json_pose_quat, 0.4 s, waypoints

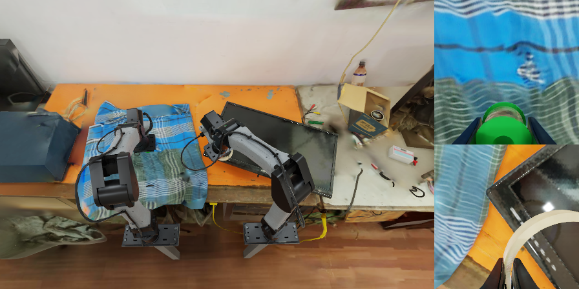R 283 -18 135, 22 15 -96, 56 -83 0, 8. L 349 277 79, 31 3 -95, 9 -100 0, 34. Camera -172 2 940, 53 -3 -85, -2 -100 2
{"right": {"position": [0.283, -0.018, 0.135], "rotation": [0.041, -0.947, -0.289, -0.130], "gripper": 0.008}, "left": {"position": [0.349, 0.277, 0.079], "rotation": [0.009, -0.986, -0.042, -0.158], "gripper": 0.034}}

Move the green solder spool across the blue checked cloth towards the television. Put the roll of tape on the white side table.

{"right": {"position": [0.305, -0.165, 0.148], "rotation": [0.015, -0.981, -0.104, -0.162], "gripper": 0.002}, "left": {"position": [0.332, 0.166, 0.080], "rotation": [-0.017, -0.979, 0.097, -0.181], "gripper": 0.028}}
